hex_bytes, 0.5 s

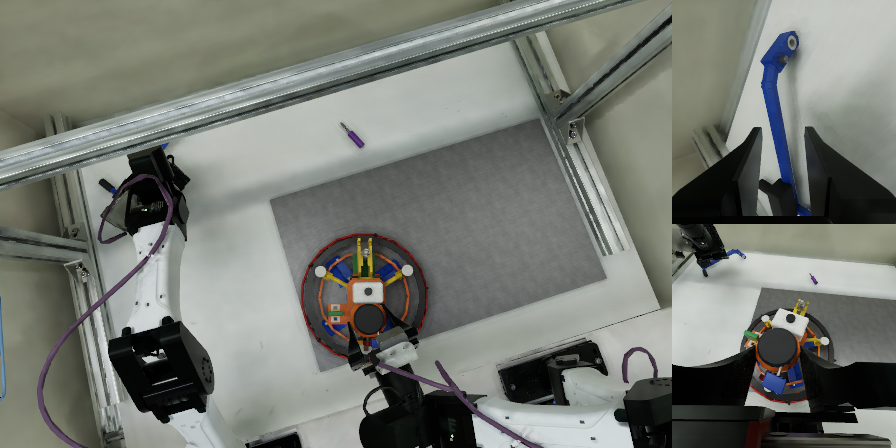R 58 810 -15, -38 26 89, 92 -2 40, 63. L -354 896 299, -49 72 48, 56 69 -47, 37. Camera 956, 0 98 19, 100 0 0

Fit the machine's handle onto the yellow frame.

800800800800800800BCB80780380380480380193E
